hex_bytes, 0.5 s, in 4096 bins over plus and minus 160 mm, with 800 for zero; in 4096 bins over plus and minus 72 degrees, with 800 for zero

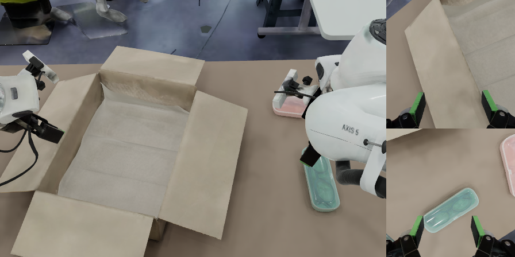R 247 701 508, -7 99 15, 55 -9 83, 76. L -316 703 570, 18 86 47, 84 11 -53, 87. Camera 826, 0 78 62, 100 0 0

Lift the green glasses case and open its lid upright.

6B180C932867771794203800800800800800800011
